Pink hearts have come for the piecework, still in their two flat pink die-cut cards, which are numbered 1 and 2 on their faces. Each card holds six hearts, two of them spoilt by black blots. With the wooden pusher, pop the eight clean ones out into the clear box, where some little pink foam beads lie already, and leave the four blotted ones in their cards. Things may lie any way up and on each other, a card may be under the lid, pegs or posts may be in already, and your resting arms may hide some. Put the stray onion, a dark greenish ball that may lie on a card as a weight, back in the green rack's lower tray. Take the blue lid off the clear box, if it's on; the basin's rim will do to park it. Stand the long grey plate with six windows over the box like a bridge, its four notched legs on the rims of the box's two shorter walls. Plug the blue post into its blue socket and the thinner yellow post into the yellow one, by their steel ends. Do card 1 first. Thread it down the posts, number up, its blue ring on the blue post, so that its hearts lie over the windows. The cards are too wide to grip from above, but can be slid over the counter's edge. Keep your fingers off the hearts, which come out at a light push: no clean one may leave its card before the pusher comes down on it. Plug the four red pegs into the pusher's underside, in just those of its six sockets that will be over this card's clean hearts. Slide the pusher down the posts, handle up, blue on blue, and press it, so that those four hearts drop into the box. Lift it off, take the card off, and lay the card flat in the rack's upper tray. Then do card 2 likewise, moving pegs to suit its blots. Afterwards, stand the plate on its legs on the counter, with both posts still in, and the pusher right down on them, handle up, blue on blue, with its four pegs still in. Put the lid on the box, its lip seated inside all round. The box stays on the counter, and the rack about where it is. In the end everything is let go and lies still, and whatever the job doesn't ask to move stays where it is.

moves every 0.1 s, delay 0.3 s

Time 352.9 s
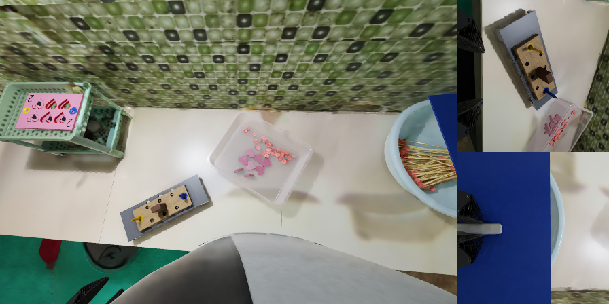C575 R651605284464593500493497600014e642533210 L426619201542564564590462479060e427500151

R428510499497481508490e496519508
R420507499498479508490e495519510
R416502495499477507490e494519512
R417498491500475507490e494518515
R420494488501475506490e493517518
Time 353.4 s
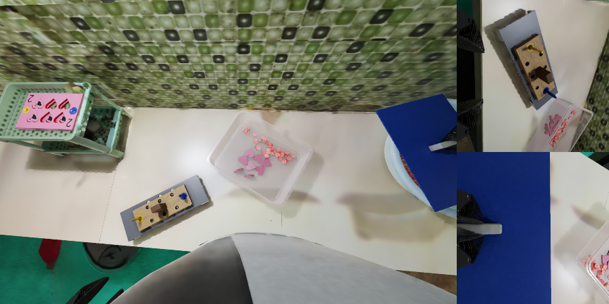C575 R620610283456588484466500594014e641540213 L426619201542564564590462479060e427500151

R428492485501476505490e493514519
R438490484501477504490e494511519
R451490484501481503490e494508517
R464491487502486502490e496506513
R479494491501491501490e497503508
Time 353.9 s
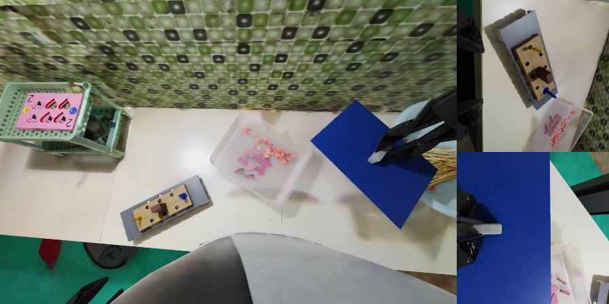C575 R582608276459584465430495572014e638548220 L426619201542564564590462479060e427500151

R491498496500496500490e499502504
R497499499
hold
hold
hold
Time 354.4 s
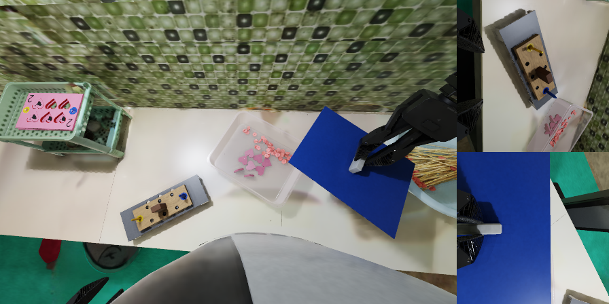C575 R573605272462584461422493562014e636550225 L426619201542564564590462479060e427500151

R495502500e498503502
R485508503499500501490e494509507
R471514507499501501490e489516515
R457519511498501500490e483521524
R445521513e477523533
R437521514500498498490e471522540
R435519513502496495490e467517544
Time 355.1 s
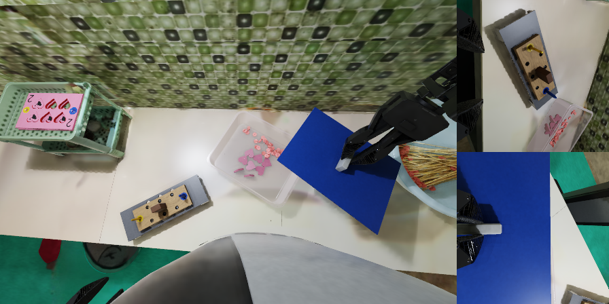C575 R562611275462583460423495563014e631555231 L426619201542564564590462479060e427500151

R436517512505494494490e465510547
R441515511507494493490e465504546
R450512510508494492490e466498542
R461509509509494492490e470494536
R473507508508495493490e477493527
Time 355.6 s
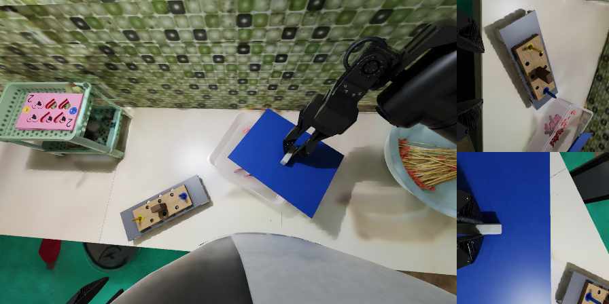C575 R531621282471588463419498559014e617562250 L426619201542564564590462479060e427500151

R485505505505497496490e486495516
R494502502e494498506
hold
hold
hold
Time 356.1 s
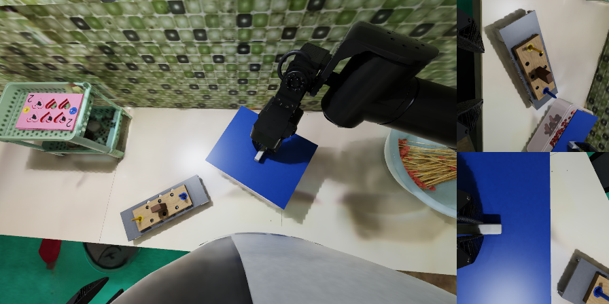C575 R518624284482594471416500554014e606561263 L426619201542564564590462479060e427500151

hold
R500502501
R500503501
R500503500
R500503499e503490506
R500504499e503488507
R503504501
R501504501
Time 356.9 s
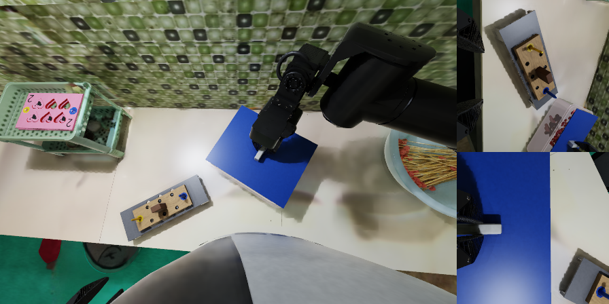C575 R517625284481594471416500554014e606560263 L426619201542564564590462479060e427500151

R501504501
R500503500
R500503499e502493504
R500504499e502492504
R502504501
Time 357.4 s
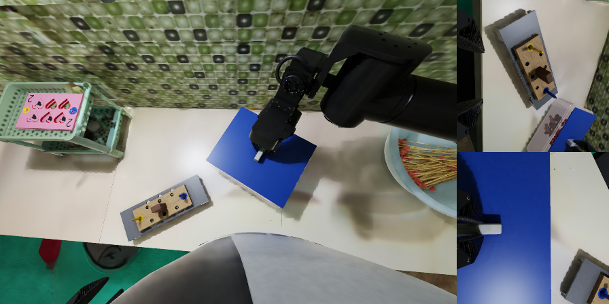C575 R518626285482594471416500554014e606558265 L426619201542564564590462479060e427500151

R501504501
R501503501
R500503500
R500503500
R500504500
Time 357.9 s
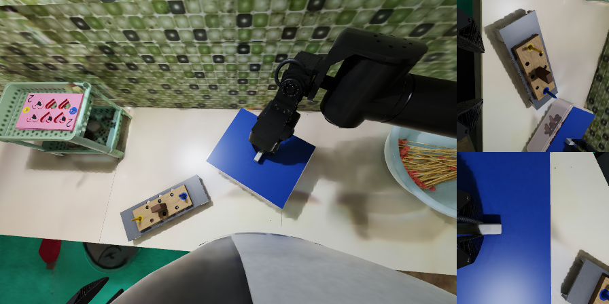C575 R518628285482594471416500554014e606556266 L426619201542564564590462479060e427500151

R500504499e501496502
R501505499e502495502
R502504499
R502504500
R502505500
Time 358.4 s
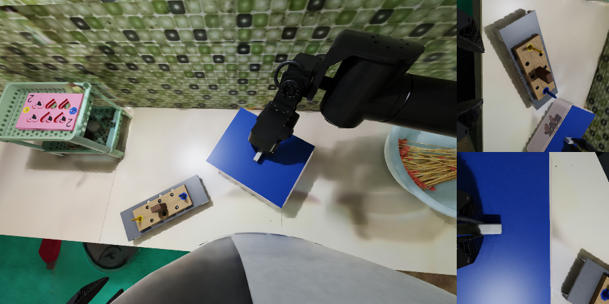C575 R518629285481594471416500553014e606556266 L426619201542564564590462479060e427500151

R502506500
R502505500
R500500500
hold
hold
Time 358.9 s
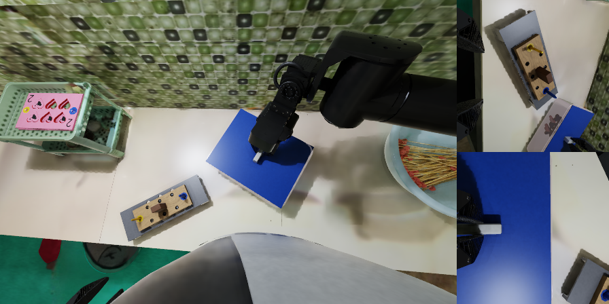C575 R518629285481594471415499553014e606555266 L426619201542564564590462479060e427500151

hold
hold
R501501500500500500520
R501501500500500500520
R500500500500500500517
R500500499500500500507
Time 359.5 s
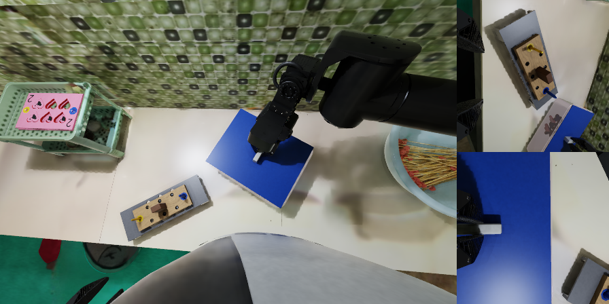C575 R518629285482594471416500554015e606555267 L426619201542564564590462479060e427500151

hold
hold
hold
hold
R502483502
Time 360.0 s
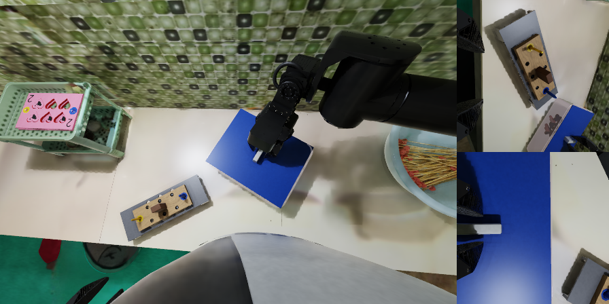C575 R517629285482594472416500554032e606555267 L426619201542564564590462479060e427500151

R503465504
R502454509
R502454508
R502455508
R502455507e506470510
R501472505e504477507
R501490505
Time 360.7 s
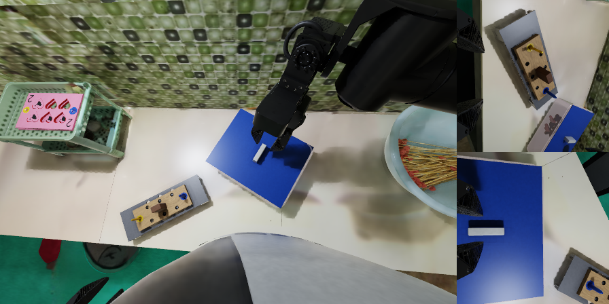C575 R519610286482594471416501554032e608548269 L426619201542564564590462479060e427500151

hold
hold
hold
hold
hold
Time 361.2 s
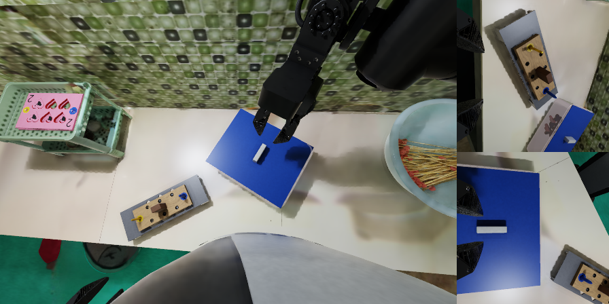C575 R520602287482594472416500554032e610543271 L426619201542564564590462479060e427500151

hold
hold
hold
hold
hold
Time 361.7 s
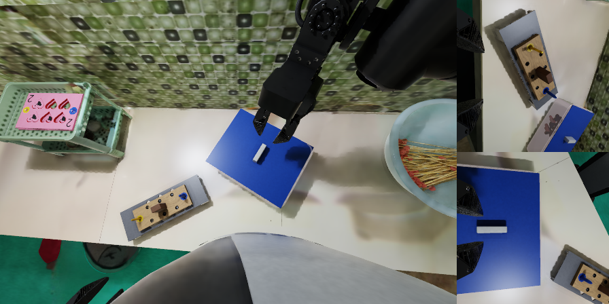C575 R520602287482594472416500554032e610543271 L426619201542564564590462479060e427500151

hold
hold
hold
hold
hold
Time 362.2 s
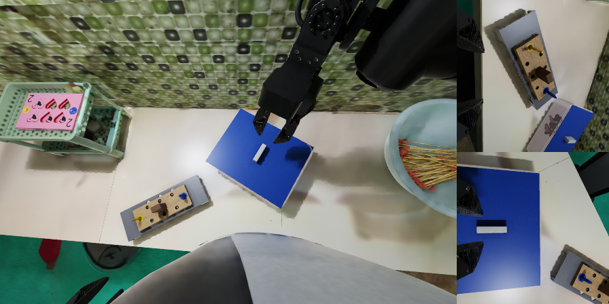C575 R520602287482594472416500554032e610543271 L426619201542564564590462479060e427500151

done
